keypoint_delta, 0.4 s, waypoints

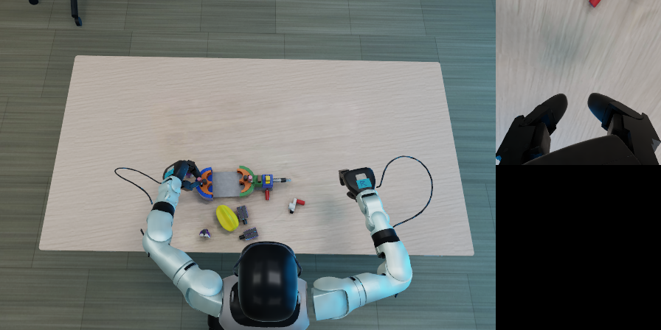R 329 1053 251, -1 100 1, -41 -2 91, 24, tips -11 66 126, -10 97 124, -47 42 56. L -156 1118 291, 65 75 -13, -3 19 98, 10, tips 9 71 124, 9 89 127, 46 40 54. Camera 1200, 1 95 30, 100 -1 0

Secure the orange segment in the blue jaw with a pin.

R500500500502500495497500505t500500500i500500500m500500500 L500501500500503519501495480t501496501i501502501
